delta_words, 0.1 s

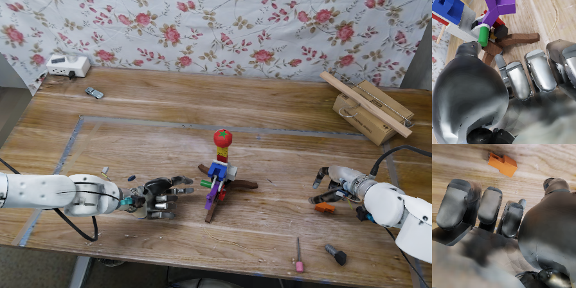R 266 808 437, -59 80 13, -44 -18 -88, 40, tips 28 -134 247, 29 -184 246, 29 -143 144, 51 -138 138, 63 -148 117. L -69 798 453, 99 0 16, 0 100 1, 32, tips -44 149 230, -42 190 229, -14 157 133, 6 159 130, 23 168 117. Camera 891, 0 80 60, 100 0 0

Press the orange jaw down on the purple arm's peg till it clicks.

R right 34 down 23 near 2 tipaway 7 ccw 5 tipright 9 open 3i500500500 L right 0 tipaway 0 open 2t500500500i500500500m500500500r500500500
